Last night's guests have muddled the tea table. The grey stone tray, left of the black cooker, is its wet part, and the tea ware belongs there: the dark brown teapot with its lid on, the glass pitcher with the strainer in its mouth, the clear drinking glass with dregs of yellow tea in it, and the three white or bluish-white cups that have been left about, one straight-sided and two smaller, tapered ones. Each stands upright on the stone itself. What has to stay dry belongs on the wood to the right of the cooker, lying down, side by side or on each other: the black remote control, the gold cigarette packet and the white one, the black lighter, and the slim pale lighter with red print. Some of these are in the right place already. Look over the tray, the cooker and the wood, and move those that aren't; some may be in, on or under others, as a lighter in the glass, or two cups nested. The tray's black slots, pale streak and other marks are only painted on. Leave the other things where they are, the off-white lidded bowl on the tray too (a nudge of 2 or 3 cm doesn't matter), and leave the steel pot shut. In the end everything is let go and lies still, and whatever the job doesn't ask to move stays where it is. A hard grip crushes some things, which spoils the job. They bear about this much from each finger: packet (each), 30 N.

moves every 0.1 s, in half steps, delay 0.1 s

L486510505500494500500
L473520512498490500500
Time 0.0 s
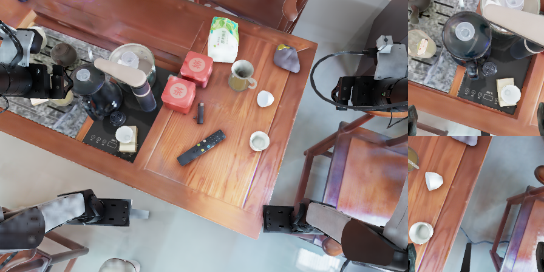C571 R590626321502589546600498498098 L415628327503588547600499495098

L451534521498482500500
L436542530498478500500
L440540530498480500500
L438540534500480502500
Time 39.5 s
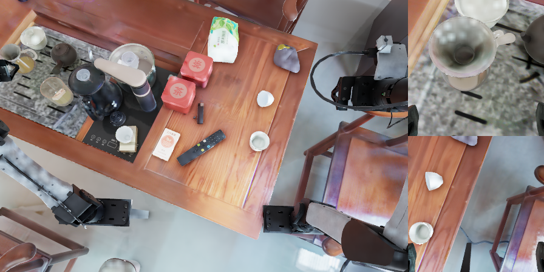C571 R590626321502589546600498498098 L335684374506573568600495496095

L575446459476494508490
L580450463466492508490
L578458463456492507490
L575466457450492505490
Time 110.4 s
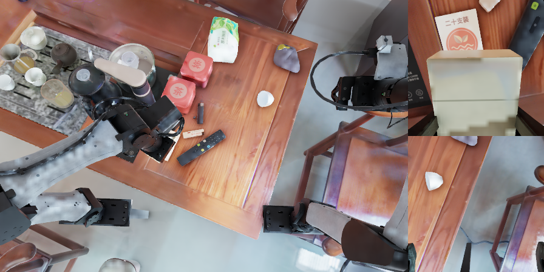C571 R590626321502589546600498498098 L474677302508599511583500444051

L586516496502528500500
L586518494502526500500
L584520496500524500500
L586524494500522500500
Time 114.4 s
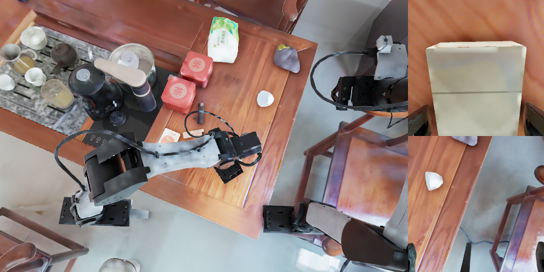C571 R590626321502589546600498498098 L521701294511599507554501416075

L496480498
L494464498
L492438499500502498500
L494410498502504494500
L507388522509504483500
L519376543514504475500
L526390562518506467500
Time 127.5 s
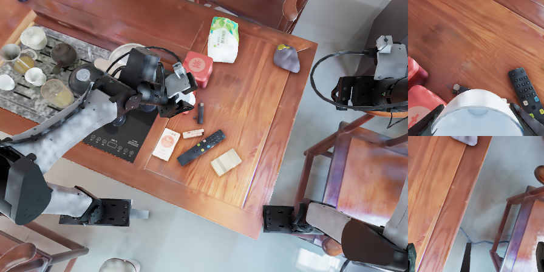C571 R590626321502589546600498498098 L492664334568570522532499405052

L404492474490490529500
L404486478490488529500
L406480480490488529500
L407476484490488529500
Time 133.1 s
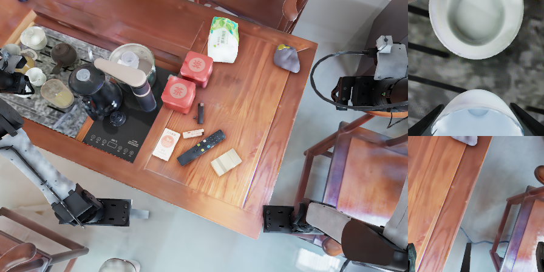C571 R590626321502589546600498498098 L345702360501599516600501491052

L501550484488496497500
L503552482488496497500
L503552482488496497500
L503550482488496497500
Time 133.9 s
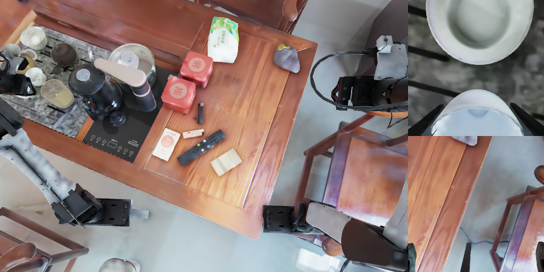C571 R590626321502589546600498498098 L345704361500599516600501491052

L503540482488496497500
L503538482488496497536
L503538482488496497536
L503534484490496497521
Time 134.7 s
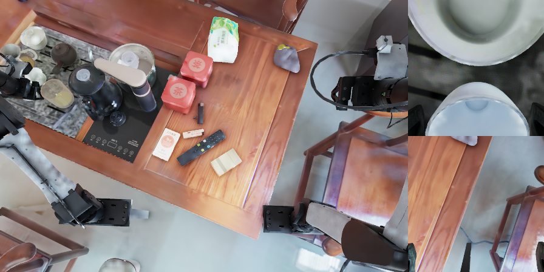C571 R590626321502589546600498498098 L345710359501599511600500493087

hold
hold
hold
L500480496
L500462496
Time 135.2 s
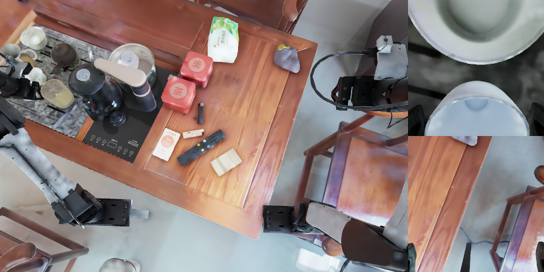C571 R590626321502589546600498498098 L345710359501599511600500493087

L498434494
L492408495
L489390485508498503500
L490378473508498503500
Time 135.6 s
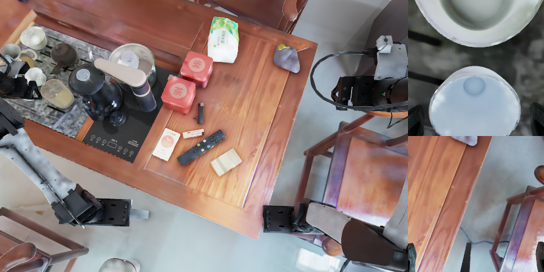C571 R590626321502589546600498498098 L345705357503600509600498494087

L515374461508500503500
L539374455506504504500
L556398462504508504500
L554418474504508504500
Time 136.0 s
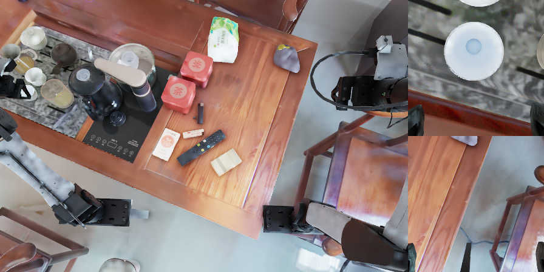C571 R590626321502589546600498498098 L346691349502600509600498497087

L538448491504508504500
L524468500504508502500
L512476505504506504500
L508476503504506504500
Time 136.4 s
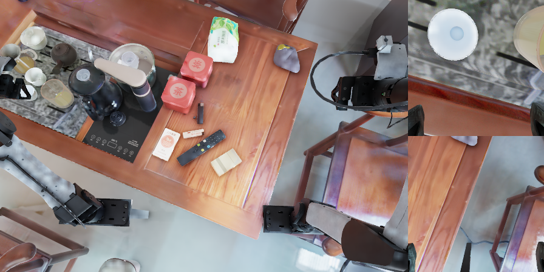C571 R590626321502589546600498498098 L350686347502600509600498496087

L508476503504506504500
L506474506506506504500
L506474506506506504500
L504476506506504504500
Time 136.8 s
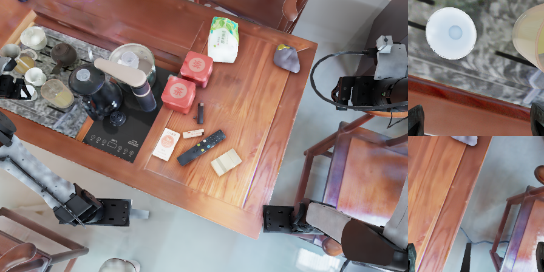C571 R590626321502589546600498498098 L351686347503600509600498496087

L504484506
L502496504
L500506502
L500506502
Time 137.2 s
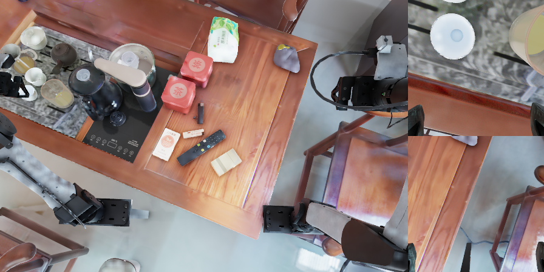C571 R590626321502589546600498498098 L351682347501599511600500494087

L500506502
L500506502
L500506502
L500504502
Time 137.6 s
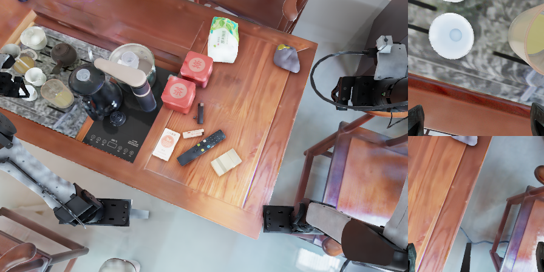C571 R590626321502589546600498498098 L351682347501599511600500494087

hold
hold
hold
hold
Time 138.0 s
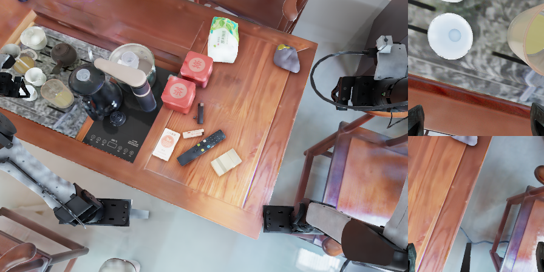C571 R590626321502589546600498498098 L352682347501599511600499494087

hold
hold
hold
hold
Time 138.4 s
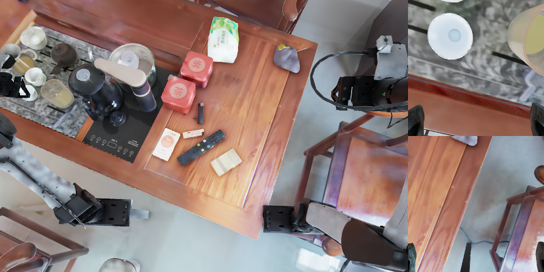C571 R590626321502589546600498498098 L352682347501599511600499494087

done
